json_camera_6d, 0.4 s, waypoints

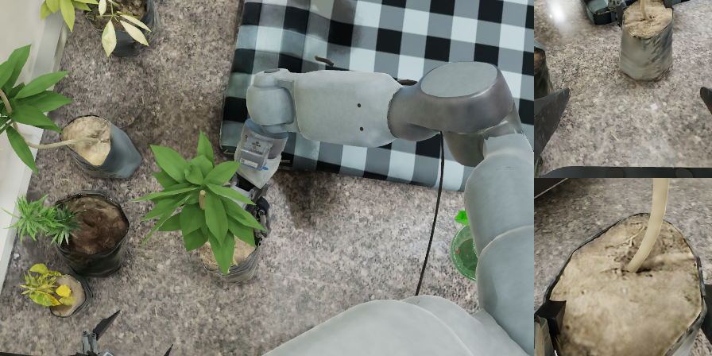R -71 128 1241, -29 86 42, -93 -37 10, 77. L -195 242 1122, 44 -58 68, 85 52 -11, 101. Camera 1329, 0 -23 -97
{"right": {"position": [-0.071, 0.128, 1.241], "rotation": [-0.240, 0.361, -0.901, -0.926, -0.365, 0.101], "gripper": 0.077}, "left": {"position": [-0.195, 0.242, 1.122], "rotation": [0.288, -0.628, -0.724, 0.849, 0.517, -0.111], "gripper": 0.101}}

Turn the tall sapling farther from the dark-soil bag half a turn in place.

{"right": {"position": [-0.082, 0.124, 1.222], "rotation": [-0.225, 0.351, -0.909, -0.924, -0.373, 0.084], "gripper": 0.037}, "left": {"position": [-0.195, 0.243, 1.123], "rotation": [0.288, -0.627, -0.724, 0.848, 0.518, -0.111], "gripper": 0.101}}
